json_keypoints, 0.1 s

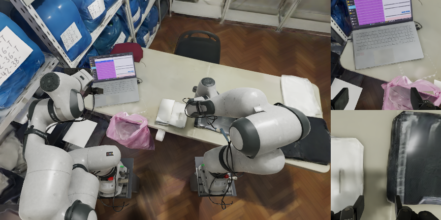R 352 -235 121, 2 0 -100, -25 -97 -1, 48. L 351 371 383, 47 1 -88, -2 -100 -2, 89. Camera -164 -15 1160, 46 -1 -89, -2 -100 0
{"right": {"points": [348.8, -235.4, 240.7, 360.2, -202.0, 121.1, 343.0, -268.0, 120.5]}, "left": {"points": [295.4, 370.3, 489.5, 350.2, 316.7, 382.2, 352.3, 425.9, 384.3]}}

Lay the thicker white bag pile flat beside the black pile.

{"right": {"points": [366.3, -200.4, 188.8, 374.8, -168.3, 68.5, 355.7, -234.1, 69.1]}}
